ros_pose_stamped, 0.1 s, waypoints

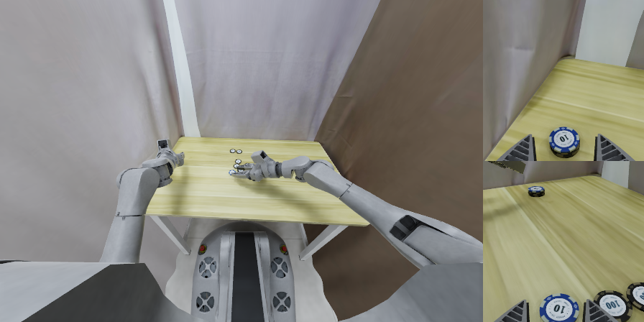R 401 43 31, 42 76 -50, 87 -49 0, 45. L 469 369 81, 83 26 -50, 30 -96 0, 51. Base. Camera -110 25 571, 74 -1 -68, 0 -100 1
right_pose: {position: {x: 0.4007, y: 0.0434, z: 0.0312}, orientation: {x: -0.747, y: -0.440, z: -0.430, w: 0.252}}
right_gripper: {position: 0.0452}
left_pose: {position: {x: 0.4688, y: 0.3693, z: 0.0808}, orientation: {x: -0.856, y: -0.129, z: -0.496, w: 0.074}}
left_gripper: {position: 0.0514}
base: {forward: 0.0000, left: 0.0000, turn_left: 0.000}

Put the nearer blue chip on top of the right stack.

right_pose: {position: {x: 0.4028, y: 0.0456, z: 0.0339}, orientation: {x: -0.747, y: -0.440, z: -0.429, w: 0.252}}
right_gripper: {position: 0.0462}
left_pose: {position: {x: 0.4684, y: 0.3699, z: 0.0815}, orientation: {x: -0.856, y: -0.130, z: -0.496, w: 0.074}}
left_gripper: {position: 0.0520}
base: {forward: -0.0001, left: 0.0000, turn_left: 0.001}
